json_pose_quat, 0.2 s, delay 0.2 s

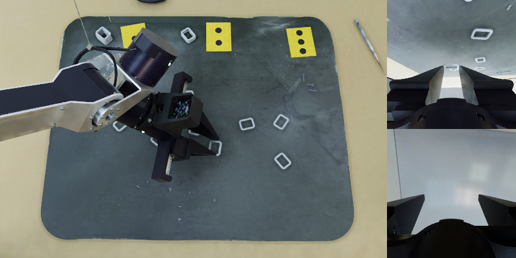R 233 -359 174, 98 -19 2, 19 97 -12, 88. L 210 -29 47, -15 -70 -70, 98 -19 -1, 24. Camera -7 -5 706, 35 0 -94, -1 -100 -1
{"right": {"position": [0.233, -0.359, 0.174], "rotation": [0.707, 0.022, 0.698, -0.112], "gripper": 0.088}, "left": {"position": [0.210, -0.029, 0.047], "rotation": [0.243, 0.710, 0.586, -0.304], "gripper": 0.024}}

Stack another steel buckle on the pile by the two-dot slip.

{"left": {"position": [0.265, -0.018, 0.059], "rotation": [0.292, 0.613, 0.687, -0.258], "gripper": 0.018}}
